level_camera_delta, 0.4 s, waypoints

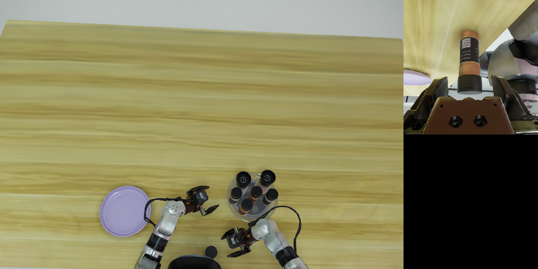R 106 1109 120, -68 70 -24, 33 -1 -94, 51. L 56 1084 285, 79 46 40, -45 0 89, 65. Camera 1218, 2 90 44, 100 -2 0

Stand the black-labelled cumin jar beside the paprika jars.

R450514483500500500515 L500500500500500500501
